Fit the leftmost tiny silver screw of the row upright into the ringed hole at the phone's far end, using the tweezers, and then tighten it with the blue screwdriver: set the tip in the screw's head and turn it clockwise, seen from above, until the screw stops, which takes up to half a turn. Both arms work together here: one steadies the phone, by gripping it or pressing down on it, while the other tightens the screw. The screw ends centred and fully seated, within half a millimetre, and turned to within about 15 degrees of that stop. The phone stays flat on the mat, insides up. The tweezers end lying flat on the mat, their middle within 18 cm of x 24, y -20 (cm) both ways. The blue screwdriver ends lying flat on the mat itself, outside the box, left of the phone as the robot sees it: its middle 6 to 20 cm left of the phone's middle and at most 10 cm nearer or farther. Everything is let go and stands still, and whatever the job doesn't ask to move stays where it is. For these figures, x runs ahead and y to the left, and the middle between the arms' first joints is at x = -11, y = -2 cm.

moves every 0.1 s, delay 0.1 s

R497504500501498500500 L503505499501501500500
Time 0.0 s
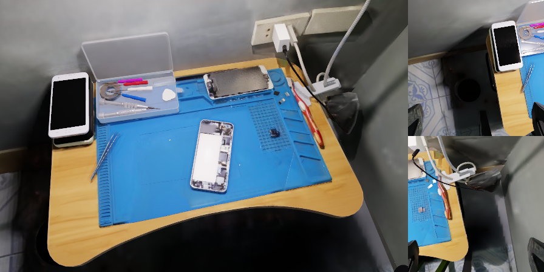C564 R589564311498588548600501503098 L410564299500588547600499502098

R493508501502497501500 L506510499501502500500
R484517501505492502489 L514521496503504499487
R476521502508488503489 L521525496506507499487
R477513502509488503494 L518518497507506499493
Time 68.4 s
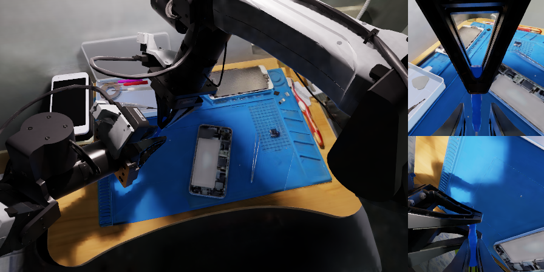C564 R486611310457583464567556550008 L482617306574536558562499421024

R500504500 L489491490500500500500
R501504500500498500493 L490489488500496501505
R502503501501497500493 L492492486498493502505
R504503502505492501493 L498501486495486504509
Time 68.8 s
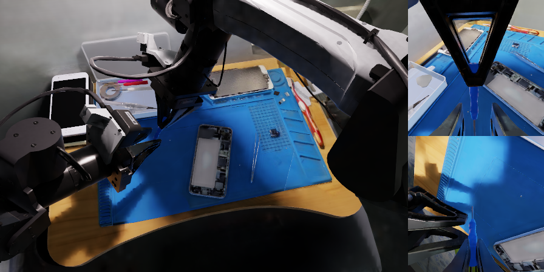C564 R486611310457583464566556550008 L480614304573534559563500422027

R507503503508487501493 L504508486492481505507
R510503504512482501493 L506511490490475506512
R513503506515479501493 L503511495490470506508
R515504507516477500493 L502505501492467505512
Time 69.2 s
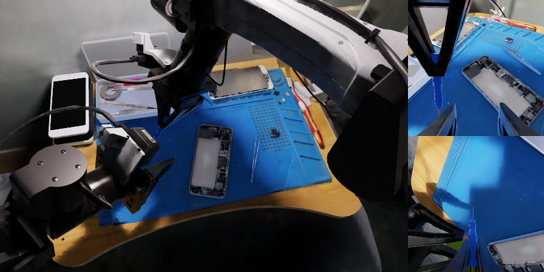C564 R487611311458584465558554561008 L485616295565541563570499429040

R517503508517476500493 L503500504493466504508
R518502508518476499493 L504505504493465505514
R518501508518476499493 L504509503492465506510
R519499508517475499493 L509516503492467507520
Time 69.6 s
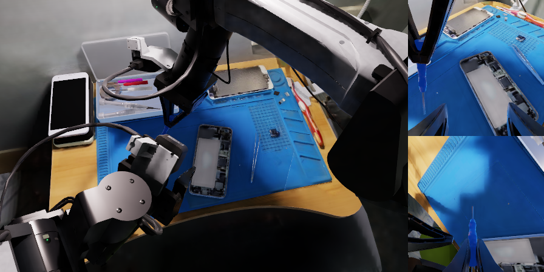C564 R489612312463587468541546579008 L493617292547549574585497448056

R519497507517475499493 L512520504491469507515
R517496506513481499493 L504516504494476505508
R517494506513481498493 L504518504494479505514
R518493506514479498493 L508520503494481505514
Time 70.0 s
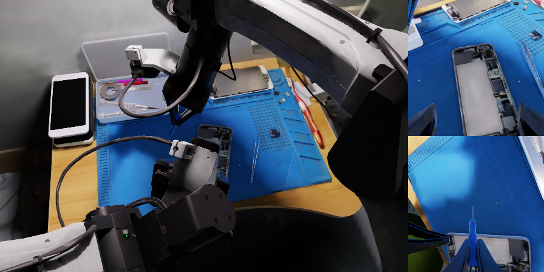C564 R491613314469590471522536590008 L501622292527558577595498468076

R519492506515476498493 L513518503494484505512
R520490507516475499493 L509514501495488504505
R520490508516474499493 L496506501498491504500
R521490507516474498493 L492502502500493504500
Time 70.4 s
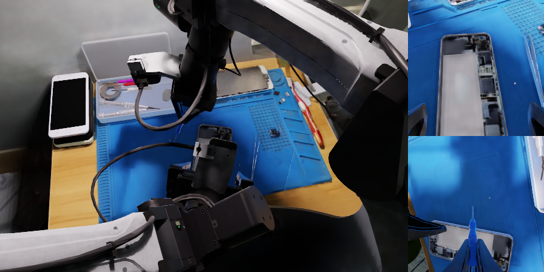C564 R494613316474593475502526597008 L507628292517564575598497480091

R522493506514473497493 L492500502501495504500
R522496506513473496493 L494498502501496504500
R523496506513473495493 L495497503502497503500
R523496505513473495493 L495497503502497503500
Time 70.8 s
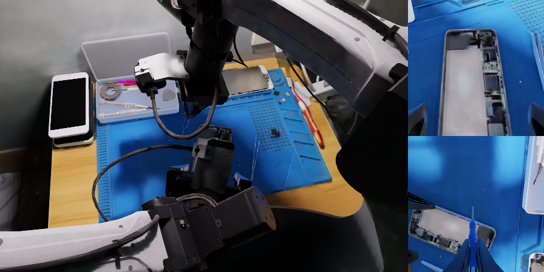C564 R496612318478596481477514596008 L506629292514565575598498483091

R523495505512472494493 L496498502502498503500
R523494506512472495493 L497499501501498502500
R522495507512472494493 L498499501
R523494506511472494493
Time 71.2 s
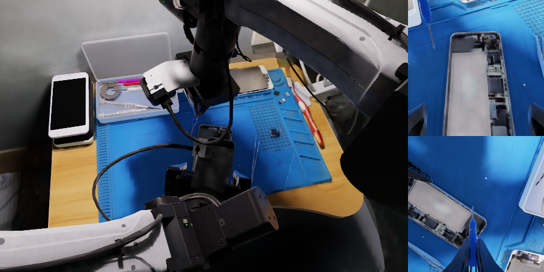C564 R500612319485598485453506588008 L505628293511564576599500485091

R523494506511472494493
R523495506510472493493
R522495506509473493493
R521495507509475493493
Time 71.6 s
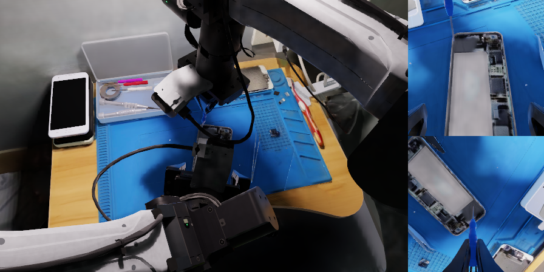C564 R503612320491599490431501573008 L505628293511564576599501485091

R519495505508479494493
R520495505507480494493
R519494506508480494493
R516494506506485495493
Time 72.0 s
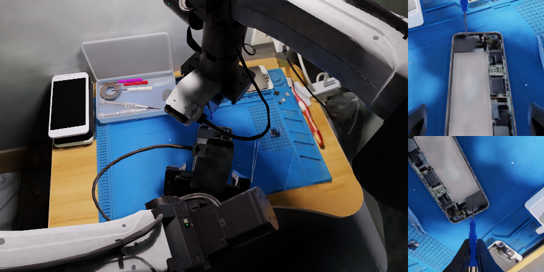C564 R506613321496600493418500557008 L505628293511564576599501485091

R514495505506488495493
R513494505505491496493
R512495504504494496493
R511494503504496497493
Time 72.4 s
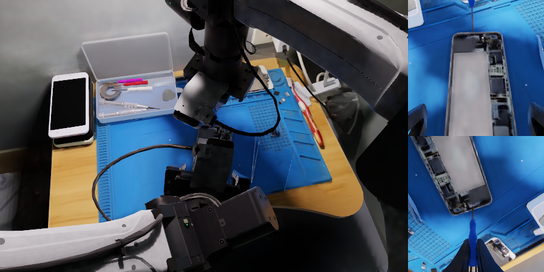C564 R507613321498600496411500546008 L505628293511564576599501485091

R510494502503498497493
R510494502503499497493
R510494502503499497493
R510494502503500497493
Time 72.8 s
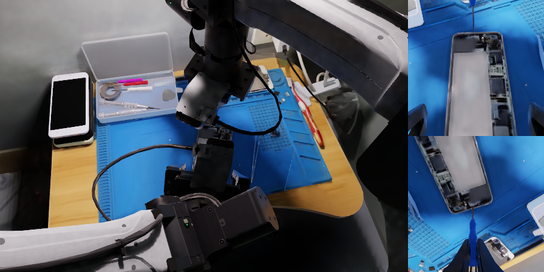C564 R507613322499600496410500544008 L505628293511564576599501485091

R509495501502500498493
R506496500
R503499500
hold
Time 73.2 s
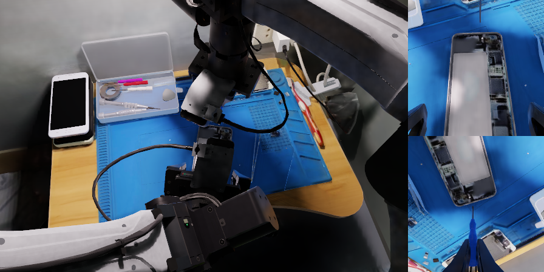C564 R509611322500600499410500544008 L505628293511564576599501485091

R500502499
R500502498
R500502498
R500502498
hold
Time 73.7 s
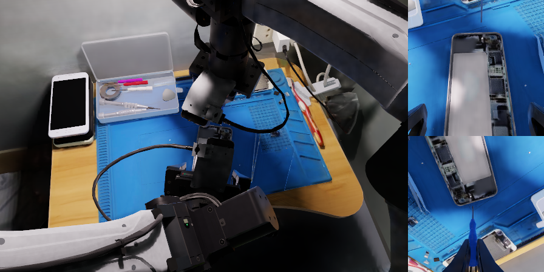C564 R510611322500600499410501544008 L505628293511564576599501485091

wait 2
L500502499
R499501499 L500503499
R499503498 L500507500
R499504497 L500511500
R499503497 L499511500
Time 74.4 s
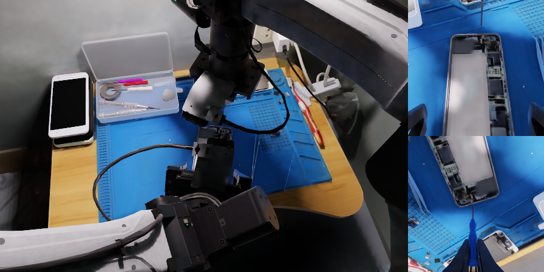C564 R510612322501600498410502544008 L506628293512563576599499485091

R497501500 L498514499499500501495
R496498501503500502493 L497514499499500501495
R496498501503500502493 L496516498
R496497502503500502493 L495517498
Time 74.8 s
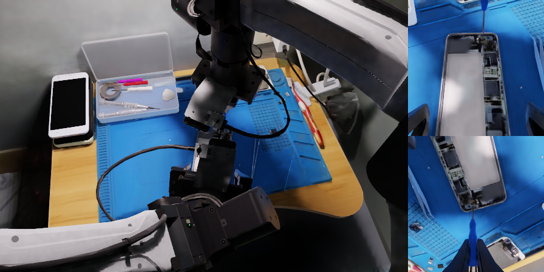C564 R511614320503600496410504544008 L507630293513563577599498485087

R496497502503500502493 L495517498
R496497502503500502493 L495515498
R496496502503501502493 L495513498
R495495503503500502493 L495511498
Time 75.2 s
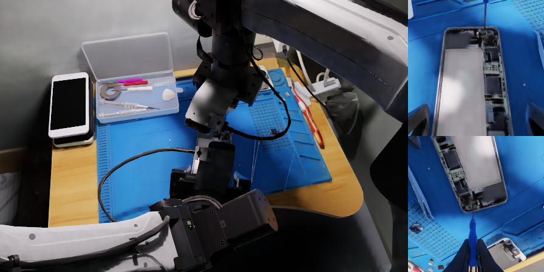C564 R511614320503600496410504544008 L507632293513563576599498485087

R495495503503500502493 L495509498
R495495503503501502493 L494509498
R496496502 L494509498
R497496501 L494509498
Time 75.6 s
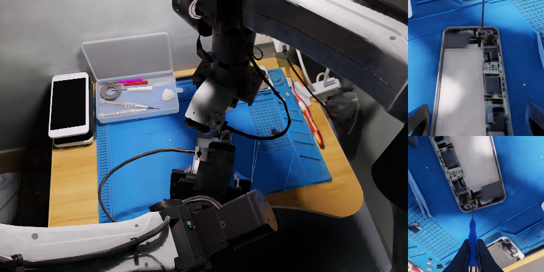C564 R511614321502600498410502544008 L507632293513563577599498485087

R498498500 L495508498
L497505499
R500502500 L498502500
R500502500
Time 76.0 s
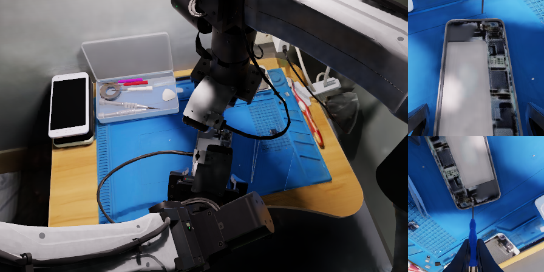C564 R510613321500600499411500545008 L506634293512564576599500485087

R500502500
R500502500
R500502500
R501502500
R500502500
R500502500
R500502500 L500499500500499499495
R500502500 L500500500500499499495
R500502500 L500500500500500500494
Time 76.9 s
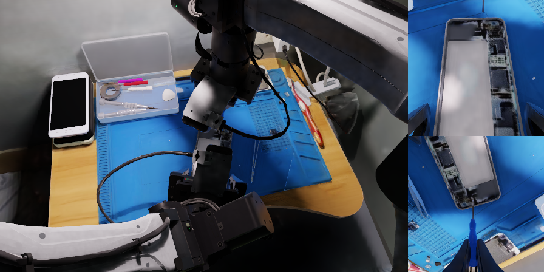C564 R510613321500600500411500545008 L506635293511564576599500485084

R500502500 L500500500500500500494
R500502500 L500500500500500500494
L500499500500500500494
L500500500500500500494
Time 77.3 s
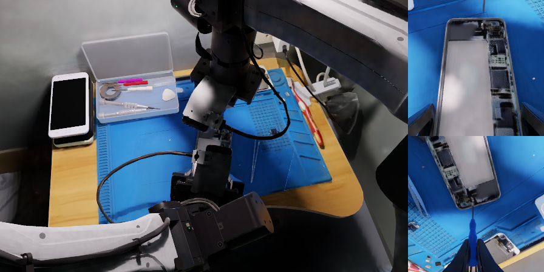C564 R510613321500600500411500545008 L506635293511564576599499486075

L500500500500500500494
hold
hold
hold
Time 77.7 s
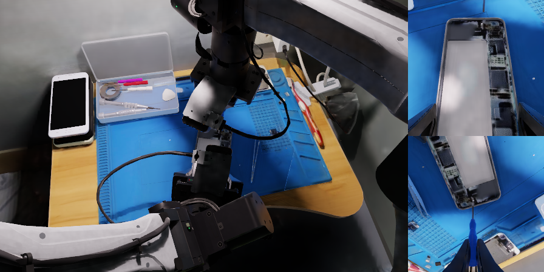C564 R510613321500600500411500545008 L506635293511564576599499486072

L500500500500500500507
hold
hold
hold
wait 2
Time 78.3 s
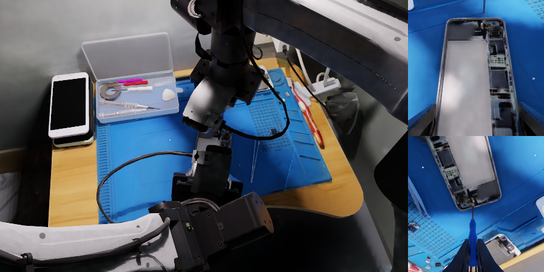C564 R510613321501600499411501545008 L506635293511564576599499486072

hold
R499502500
R498505500
R497507500
R497506500
R499506500
R500504500
R500504500
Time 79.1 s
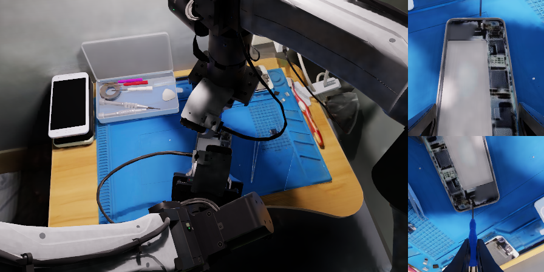C564 R509614321500600499410501544008 L506635293511564576599499486072

R501504500
R501504500
R501503500
hold
hold
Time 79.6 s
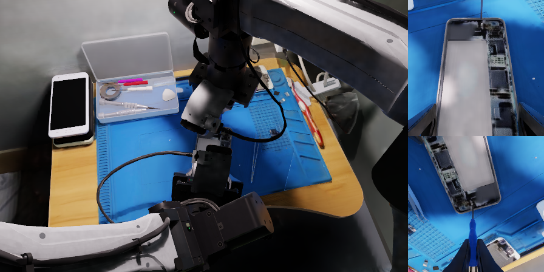C564 R509615321501600499410501545008 L506635293511564576599499486072

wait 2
R500502500499500499493
R500504500
R500503500
hold
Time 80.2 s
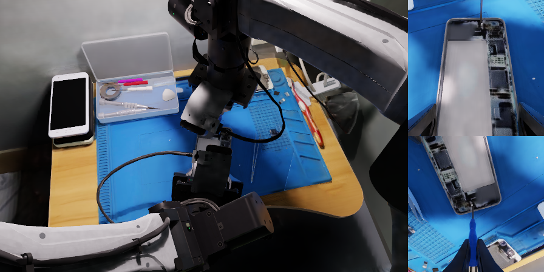C564 R509616321501600499411502545008 L506635293511564576599499486072

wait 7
R500499500
R500500500
hold
hold
hold
hold
hold
R500501500499500500493
hold
hold
hold
hold
hold
hold
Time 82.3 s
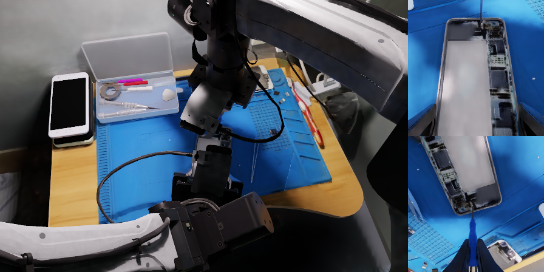C564 R509616321502600498411502545008 L506635293511564576599499486072

R501501498
R501501497
R501501497
R501501497
R501501497
R501501497
R501501497
R501501497
R501501497
R501501498
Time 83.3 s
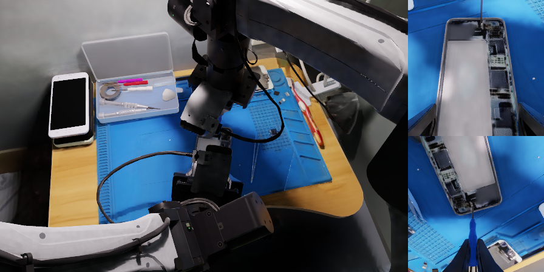C564 R509616321502600498411502545008 L506635293511564576599499486072

R501501498
R501501498
R501501498
R501501498
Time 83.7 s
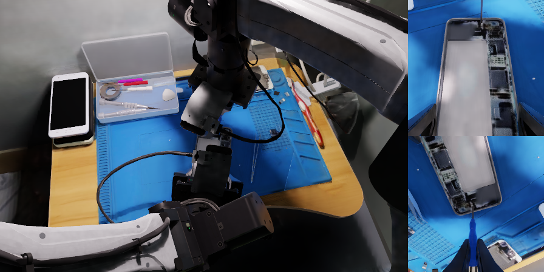C564 R509616321501600499411502545008 L506635293511564576599499486072

R501501498
R501501497
R502501497
R502501497
R501501497
R501501498
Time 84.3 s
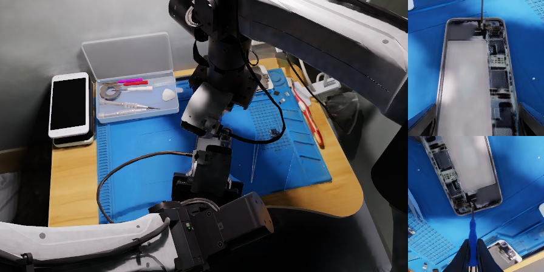C564 R510616321501600499411501545008 L506635293511564576599499486072

R501501498
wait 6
R501500499499508499493
R501500499499517499493
R500500499499524499493
R500501500500528499493
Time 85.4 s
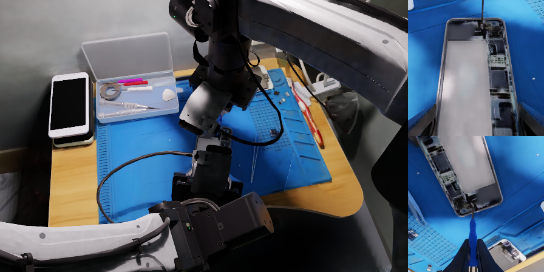C564 R510616321501600499414502552008 L506635293511564576599499486072

R500501500500529499493
R500501500500530499493
R500501500500531499493
R500501500500531499493
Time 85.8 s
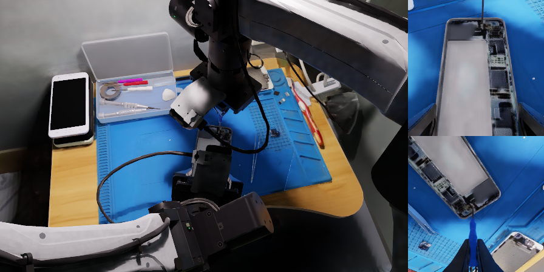C564 R510616321501600498431502572008 L506635293511564576599499486072

R500501501500532499493
R500501501500532499493
R500501501500532499493
R500502501500532499493
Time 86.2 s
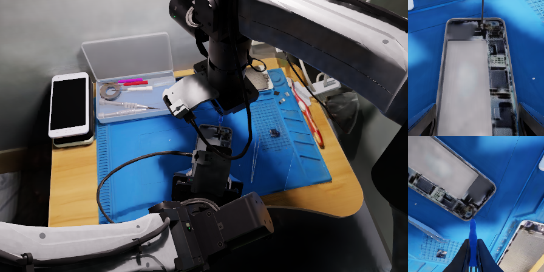C564 R511616321501600498455502589008 L506635293511564576599499486072

R500502501500532499493
R500502501500531499493
R499501504501531499493
R496499509504531501493
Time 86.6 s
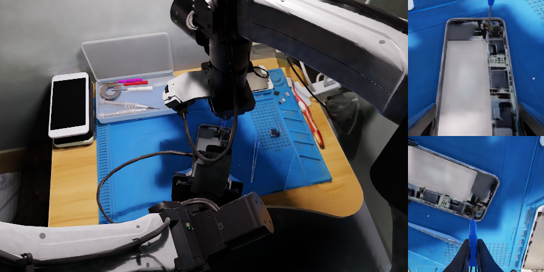C564 R513617319504600495483506598008 L506635293511564576599499486072

R495499511505532501493
R494499512506532501493
R493499512506532501493
R493499513506532501493
